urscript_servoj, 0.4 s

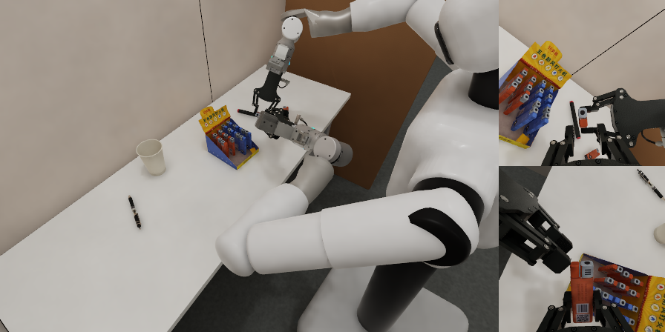R joints 112 28 -124 -65 57 -15 61, 509 -51 199, -4 62 -79, 88 40 27, 25. L joints -63 29 93 -120 -84 -52 70, 460 -14 223, 94 -24 -23, 3 -62 78, 29. Camera 64 535 750, 44 -51 -74, -77 -64 -1
servoj([1.9500, 0.4930, -2.1628, -1.1302, 0.9921, -0.2623, 1.0588]) # right
rq_move(168) # right
servoj([-1.1043, 0.5031, 1.6302, -2.0953, -1.4653, -0.9012, 1.2169]) # left
rq_move(153) # left

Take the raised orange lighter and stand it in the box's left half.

rq_move(255) # right
servoj([-1.0617, 0.4764, 1.5622, -2.0107, -1.5321, -0.8557, 1.1284]) # left
rq_move(148) # left
